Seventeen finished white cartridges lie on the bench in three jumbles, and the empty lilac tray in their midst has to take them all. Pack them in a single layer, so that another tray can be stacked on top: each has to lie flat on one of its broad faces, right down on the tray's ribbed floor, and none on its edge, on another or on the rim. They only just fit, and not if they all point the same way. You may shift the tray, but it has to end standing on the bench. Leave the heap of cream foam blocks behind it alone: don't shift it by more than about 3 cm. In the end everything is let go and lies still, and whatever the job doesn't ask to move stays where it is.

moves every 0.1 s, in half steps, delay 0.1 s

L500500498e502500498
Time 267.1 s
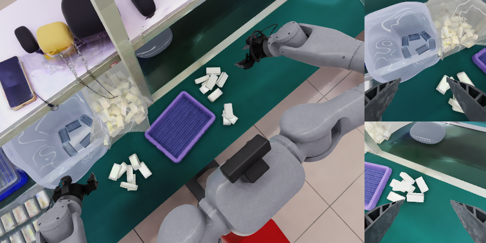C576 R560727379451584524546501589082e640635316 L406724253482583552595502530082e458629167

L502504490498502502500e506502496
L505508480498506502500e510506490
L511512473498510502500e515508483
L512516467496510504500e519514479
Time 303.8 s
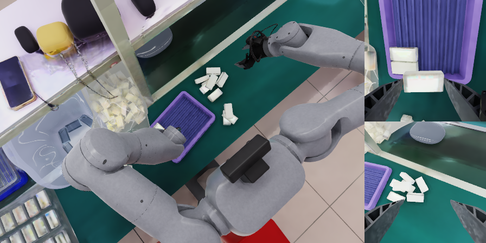C576 R560727379451584524546501589082e640635316 L482757288484598513574521436068e453626263

L516502505e506504508
L504500504
hold
hold
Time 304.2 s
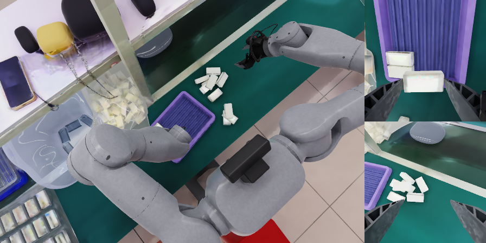C576 R560727379451584524546501589082e640635316 L483757289484598513574521436068e454628265

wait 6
L502512498
L504522494
L504530492
L502532494
L500532496
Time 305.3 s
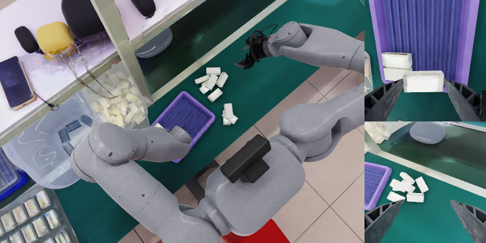C576 R560727379451584524546501589082e640635316 L484762289484598514574521437068e455632267

L500528496
L496522492
L493516488
L494510490
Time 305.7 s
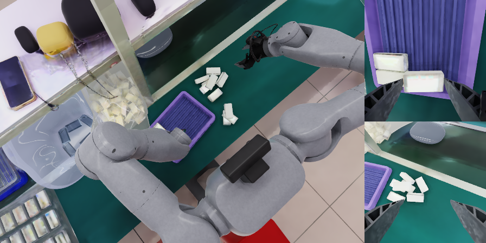C576 R560727379451584524546501589082e640635316 L483766288484598514574521436068e455635268

L496504494
L498502498498500502514
L500502498498500502509
hold
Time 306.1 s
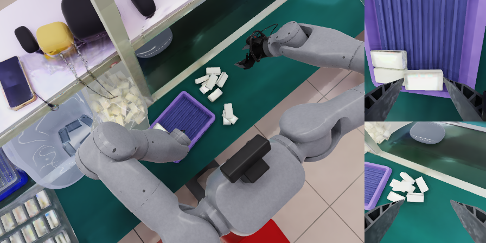C576 R560727379451584524546501589082e640635316 L483766287483598513574521436077e455635268

hold
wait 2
L500500502
L498500504
L492500510
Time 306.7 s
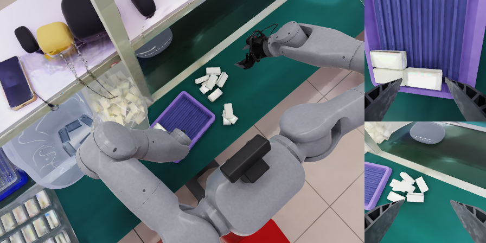C576 R560727379451584524546501589082e640635316 L483766287483598513574521436077e455635268

L487500515
L488498511
L492498504
L500480496500500500505
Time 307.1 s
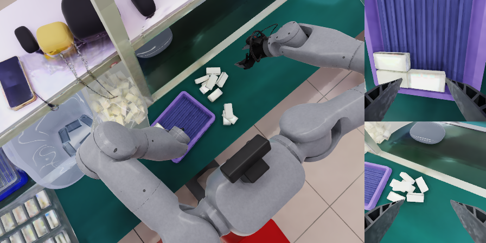C576 R560727379451584524546501589082e640635316 L481766289484598513574521436078e455633267

L506460492500500500505
L489426484
L467400480
L471432489
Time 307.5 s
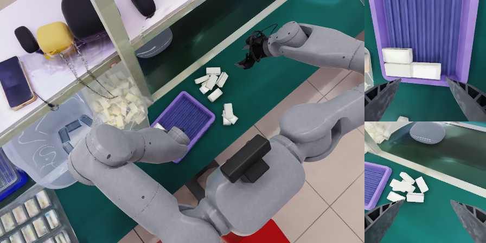C576 R560727379451584524546501589082e640635316 L480753286484598512574520435081e454626264

L488476499
hold
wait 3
L496500498e500500498
L490502496500504502500e500498498
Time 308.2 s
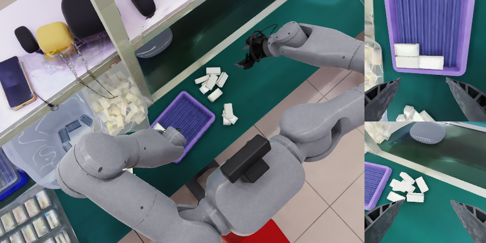C576 R560727379451584524546501589082e640635316 L477750285483598513573521435081e453620259

L482506495500512502500e500496498
L476508491498518502500e502492496
L467506486498520504500e502490496
L461506482496524506500e504488496
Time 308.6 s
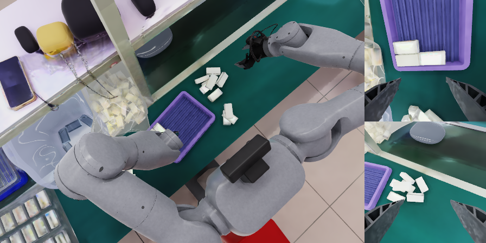C576 R560727379451584524546501589082e640635316 L473752284483597515565522427081e453618258

L457508472494528506500e504488496
L452508468492532506500e504488496
L450506458488534509500e504488494
L448504452486534509500e504486494
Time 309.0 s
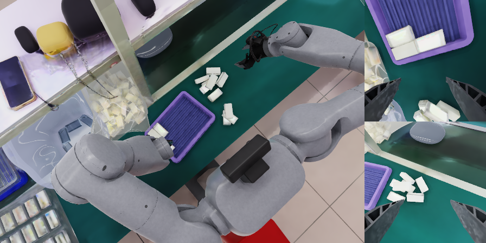C576 R560727379451584524546501589082e640635316 L464753278482597514544520413081e453616257

L447502446482532509500e506486494
L445498445482530509500e506486496
L447496444482528509500e506486494
L449494444480526509500e504488494
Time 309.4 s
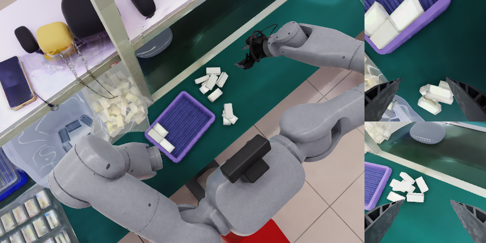C576 R560727379451584524546501589082e640635316 L452753265478597505519509402081e454613256

L456494450482524507500e504490496
L462492460486518507500e504492496
L470494467490512504500e504494498
L483496481494508502500e502496500
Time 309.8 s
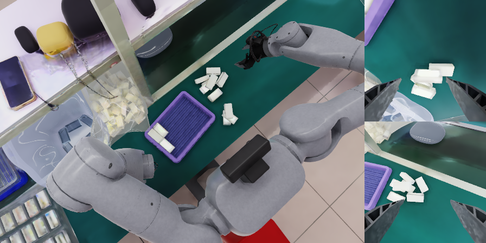C576 R560727379451584524546501589082e640635316 L446752258475597500507501400081e454612255

L494498490e502498500
hold
hold
hold
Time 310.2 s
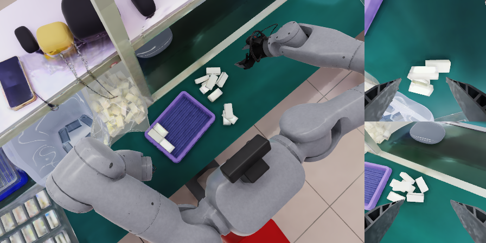C576 R560727379451584524546501589082e640635316 L445752257475597499506500400081e454613255

hold
L496510500
L492522500
L490530500500498500500
L492530498
L492530498
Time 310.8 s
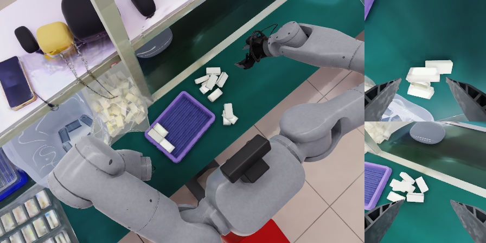C576 R560727379451584524546501589082e640635316 L444756257474597498506500400081e453616256

L492530500
L490530500500498500500
L492526500
L496518500
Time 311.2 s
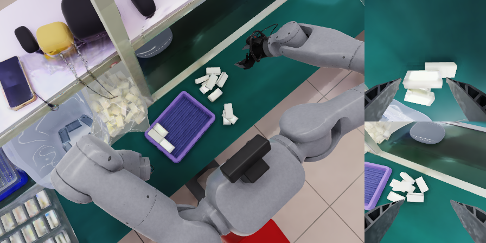C576 R560727379451584524546501589082e640635316 L442762257474597498507499400081e451621258

L498512500
L498506502500498500476
L498504502500498500476
L500502504502500500487
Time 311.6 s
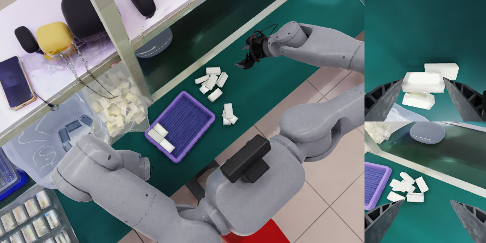C576 R560727379451584524546501589082e640635316 L442763257474597497508499400068e450623258

L500502502502500500490
L502502502500500500490
L502502500500500500490
L502476500
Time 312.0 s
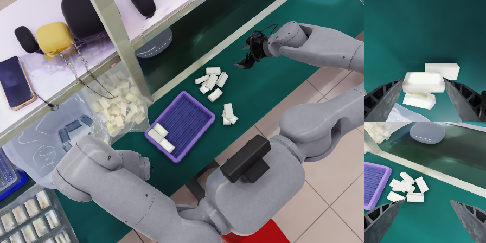C576 R560727379451584524546501589082e640635316 L441763257474597498508500400068e451621257

L502452500
L511428518
L526416533
L519446529
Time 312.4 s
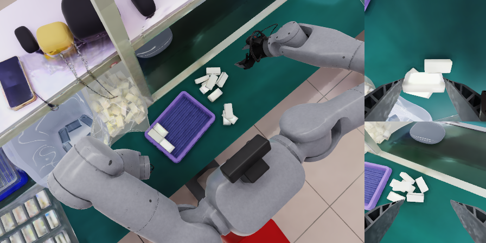C576 R560727379451584524546501589082e640635316 L445751259474597497508499400068e454613255

L505480516
hold
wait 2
L508504502502496496490e494502494
L522518501505486484490e477512479
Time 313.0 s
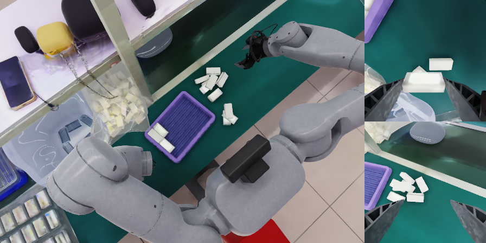C576 R560727379451584524546501589082e640635316 L446749261475597498508500400068e455609252

L538536504510472467490e454526458
L547544510516460455490e437540437
L549544514520450447490e430552419
L543538520523444445490e431562403
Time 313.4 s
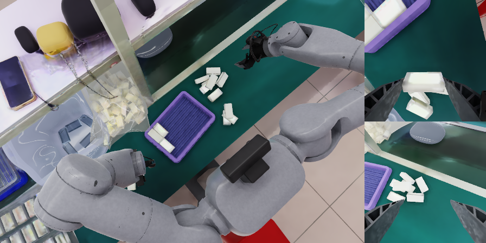C576 R560727379451584524546501589082e640635316 L458757264511599509539504408068e444618239

L529530523529442445490e439568393
L513522521532442448490e453570390
L495514512528444457490e467566395
L482508505524452467490e482556407
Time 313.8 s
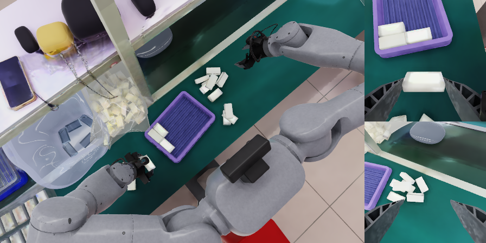C576 R560727379451584524546501589082e640635316 L461760269535585539572502431068e436629221

L478506497519464477490e490542426
L482506493511478487490e498528454
L490504494504490496490e499512480
L496502496
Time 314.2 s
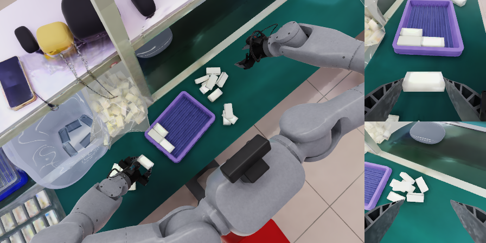C576 R560727379451584524546501589082e640635316 L459760269536579550581500441068e434635212

hold
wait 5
L498512500
L498524500
L500530500
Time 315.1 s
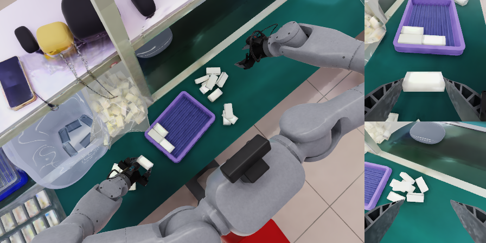C576 R560727379451584524546501589082e640635316 L458763268536579550581500442068e434636212

L500532500
L500520500
L502510500
L500506502
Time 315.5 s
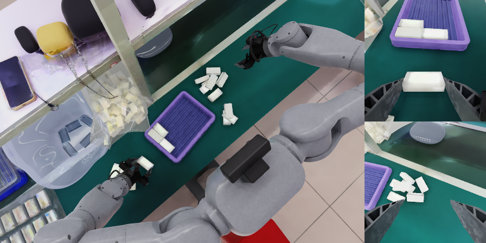C576 R560727379451584524546501589082e640635316 L458767268536579550581500442068e433640214

L500504502500500500515
L500502502500500500515
L502500504500500500510
hold
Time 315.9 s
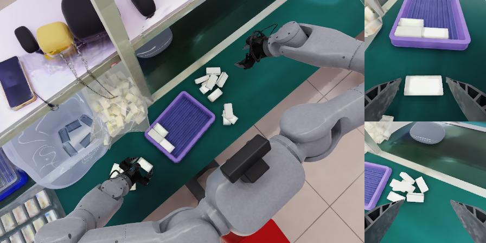C576 R560727379451584524546501589082e640635316 L458767268536579550581500442081e433640214

hold
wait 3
L500476500
L500450500
L498426502
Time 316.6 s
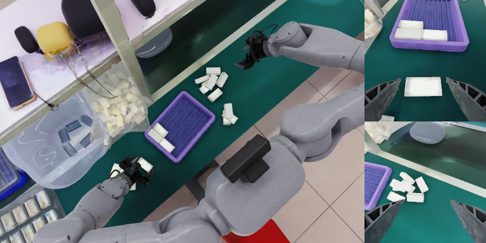C576 R560727379451584524546501589082e640635316 L458761268536579549581499441081e434635211

L498416502
L496446504
L496480504
hold
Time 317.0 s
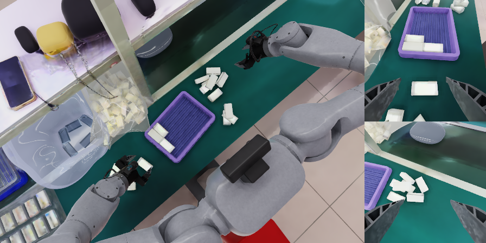C576 R560727379451584524546501589082e640635316 L458752269536579550581500442081e436628207

hold
hold
L496504500498500502500e500498506
L486512507488498509500e500490532
L477522513475494517500e499482566
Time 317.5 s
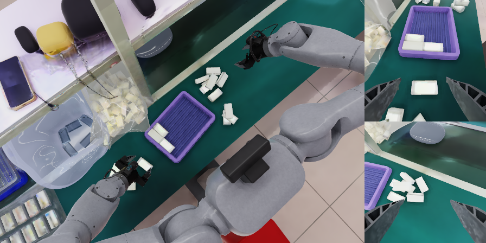C576 R560727379451584524546501589082e640635316 L456754268533582547582500443081e436627212

L481528517467496524500e504478594
L492532510461500528500e511480614
L506532502457504528500e520486621
L520526493457508526500e528494619
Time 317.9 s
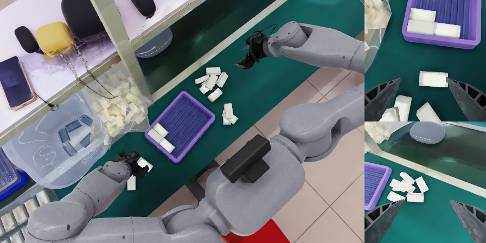C576 R560727379451584524546501589082e640635316 L452760270514596522585500447081e438624230

L527520487463510524500e531500607
L529514485471512519500e530504583
L522508489480510511500e520504551
L512504497492504504500e509502522
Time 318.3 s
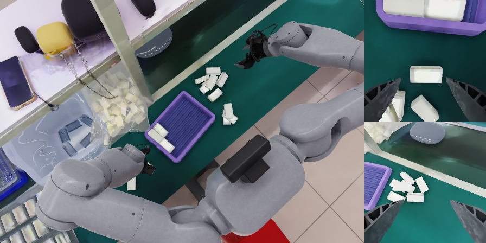C576 R560727379451584524546501589082e640635316 L457763266500600500582500442081e443623246

L504502502
hold
hold
hold
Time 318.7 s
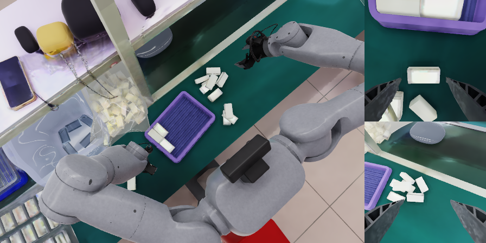C576 R560727379451584524546501589082e640635316 L457763267500600499581500442081e444625248

L502512500
L500524500
L498530502
L498530504
L500520504
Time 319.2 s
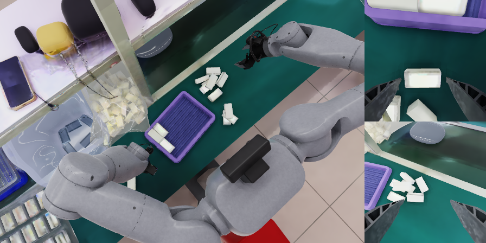C576 R560727379451584524546501589082e640635316 L457768266500600499582500442081e443628250

L500512502
L498508504
L498504504502502500476
L498502504502502500476
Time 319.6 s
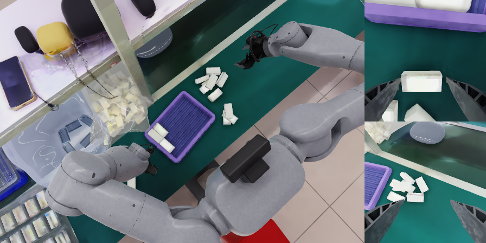C576 R560727379451584524546501589082e640635316 L458770266500600500581500442071e443630250

L496500502500500500487
L496500500500500500490
L496500502500500500490
L498500500500500500490
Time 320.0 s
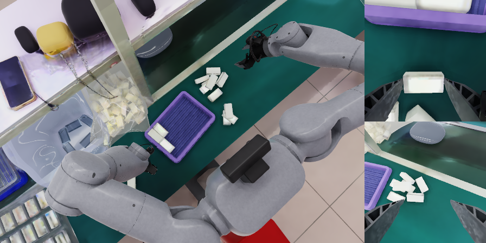C576 R560727379451584524546501589082e640635316 L457770267500600500581500441068e443629250

L498476500
L500450500
L513426517
L528416533
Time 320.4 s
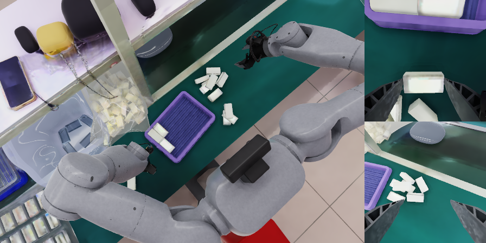C576 R560727379451584524546501589082e640635316 L458762267500600499581499442068e444624249

L521448529
L507482512
hold
hold
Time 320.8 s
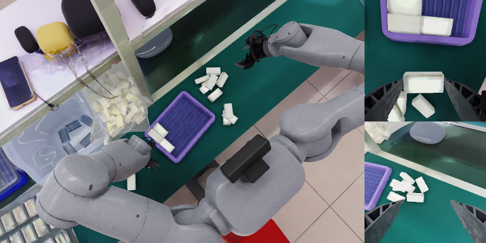C576 R560727379451584524546501589082e640635316 L461755271500600500581500442068e447619249

hold
L503502512500500502490e500504506
L502508546504504510490e503518522
L510514594509508516490e506536544
L534514627511510518490e513552559
L561512645513510515490e517564565
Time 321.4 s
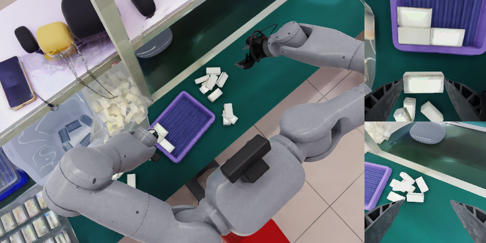C576 R560727379451584524546501589082e640635316 L462757286489599504578511439068e448624254

L587506642512508509490e521570563
L596500624512506503490e523566555
L589496594510504500490e522554541
L561496557506502498490e515536525
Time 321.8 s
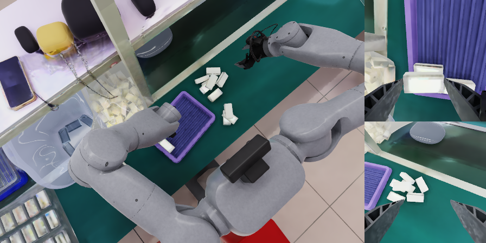C576 R560727379451584524546501589082e640635316 L479757312484598513575520437068e452635265

L529498525e507516512
L506500508
hold
hold
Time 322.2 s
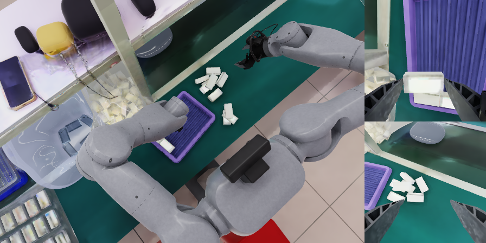C576 R560727379451584524546501589082e640635316 L481757314485598513575520437068e452638266

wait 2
L506510500504500498490
L510522498508500494490
L506530492504500496490
L500532492e511510514
L498530498e515508517
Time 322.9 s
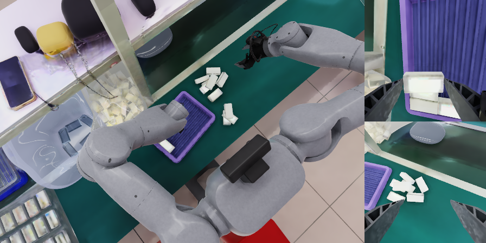C576 R560727379451584524546501589082e640635316 L483762314487598517575521437068e452641267

L498526498
L494520494
L491516488
L492510490
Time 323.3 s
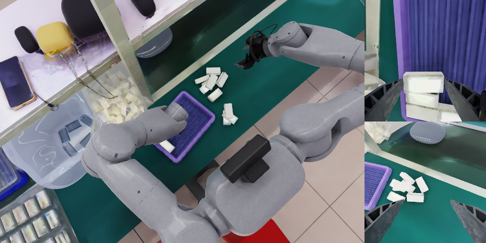C576 R560727379451584524546501589082e640635316 L482766313487598517575521437068e454643268

L496504494
L500502498500500500514
L500500498500500500509
L500500498500500500505
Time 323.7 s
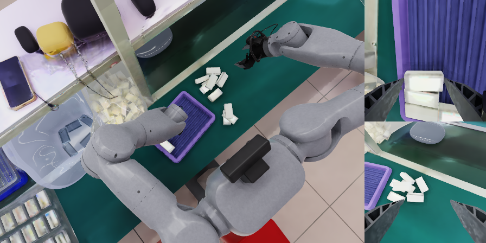C576 R560727379451584524546501589082e640635316 L482766312487598517575521437077e453643268

hold
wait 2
L498500502
L496500504
L490500510
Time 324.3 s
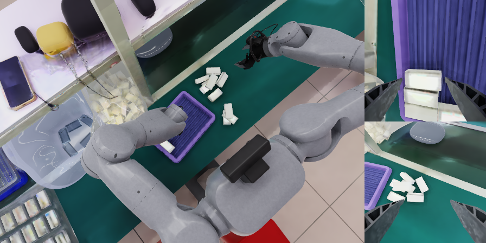C576 R560727379451584524546501589082e640635316 L482766312487598516575521437077e453643268

L485500515
L488500511
L494500504
L504480498500500500505
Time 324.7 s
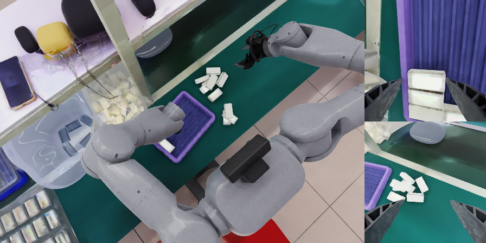C576 R560727379451584524546501589082e640635316 L480766314487598516575521437078e453641267

L508460496500500500505
L493424484
L477400471
L481432483e490434466
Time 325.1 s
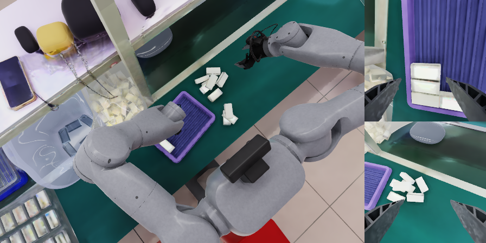C576 R560727379451584524546501589082e640635316 L478753310487598516575520437081e451635264

L494476498e504472494
hold
hold
hold
